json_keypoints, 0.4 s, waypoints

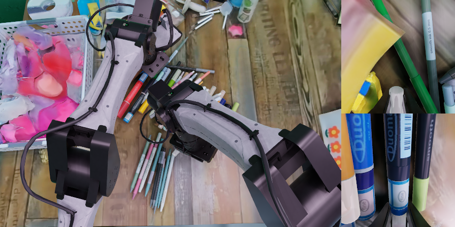R 275 -86 17, -20 -23 -95, -59 -74 31, 16. L 542 5 27, 31 -13 -94, -77 -62 -17, 12. Camera 157 8 723, 31 -5 -95, -15 -99 0
{"right": {"points": [298.9, -58.2, 131.4, 285.4, -72.6, 11.7, 263.9, -99.6, 22.8]}, "left": {"points": [504.8, 19.9, 139.6, 529.4, -5.1, 23.7, 554.4, 14.8, 29.3]}}

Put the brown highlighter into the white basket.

{"right": {"points": [297.7, -60.0, 156.5, 279.6, -80.2, 39.2, 267.8, -95.2, 45.3]}, "left": {"points": [502.2, 21.4, 168.1, 535.5, -1.8, 54.7, 550.7, 10.6, 58.4]}}
